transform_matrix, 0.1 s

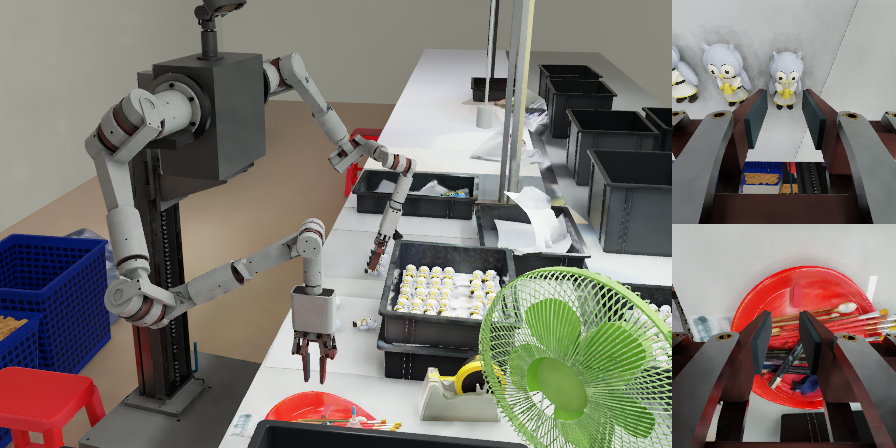R 446 -435 105, 0 0 -100, 99 11 0, 25. L 338 318 36, -30 -14 -94, 30 -95 5, 34. Camera 941 -1679 923, -32 88 -34, 94 34 0
right matrix: -0.109 0.994 0.003 0.446 0.994 0.109 0.003 -0.435 0.003 0.003 -1.000 0.105; gripper: 0.025
left matrix: 0.908 0.296 -0.296 0.338 0.264 -0.954 -0.145 0.318 -0.325 0.054 -0.944 0.036; gripper: 0.034

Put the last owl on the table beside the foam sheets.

right gripper: 0.026
left matrix: 0.909 0.295 -0.295 0.342 0.263 -0.954 -0.145 0.318 -0.324 0.054 -0.944 0.060; gripper: 0.035
